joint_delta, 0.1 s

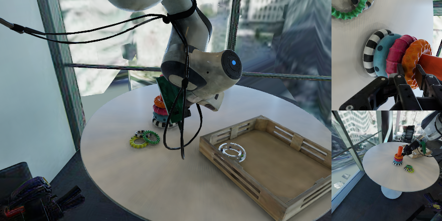R joints -28 42 27 -103 49 132 -34, 662 106 99, 13 77 -63, 10 62 78, 23. Camera 203 -438 458, 55 69 -48, 78 -63 0

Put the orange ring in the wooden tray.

R495474504483505493507477
